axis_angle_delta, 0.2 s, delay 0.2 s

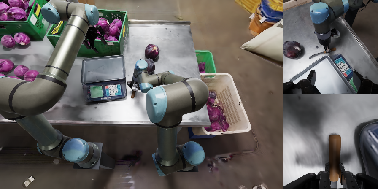R 481 30 22, 3 19 -98, 15 97 19, 20. L 543 212 392, -21 -40 -89, -89 46 0, 74. Camera -118 -44 1032, 48 1 -87, 3 -100 0

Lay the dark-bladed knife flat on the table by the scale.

right position: -0.2 -0.4 2.2; rotation: -0.29 0.96 -0.02 0.2; gripper: 0.0
left position: 0.0 0.0 0.0; rotation: 0.37 -0.51 -0.78 0.1; gripper: 7.4
